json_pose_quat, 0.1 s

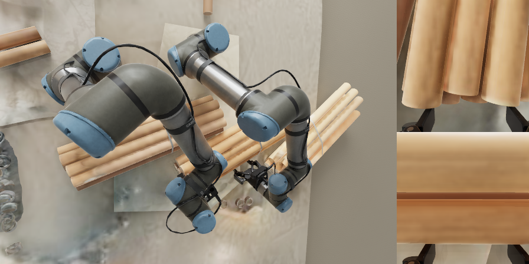R -606 -303 41, 49 10 -86, 21 -98 0, 88. L -571 17 119, 8 -19 -98, -94 -35 0, 88. Camera -180 260 1061, -18 -34 -92, -22 -90 38
{"right": {"position": [-0.606, -0.303, 0.041], "rotation": [0.026, -0.960, -0.103, -0.259], "gripper": 0.088}, "left": {"position": [-0.571, 0.017, 0.119], "rotation": [0.058, 0.817, -0.568, 0.086], "gripper": 0.088}}

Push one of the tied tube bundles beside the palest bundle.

{"left": {"position": [-0.571, 0.003, 0.120], "rotation": [0.059, 0.818, -0.565, 0.087]}}
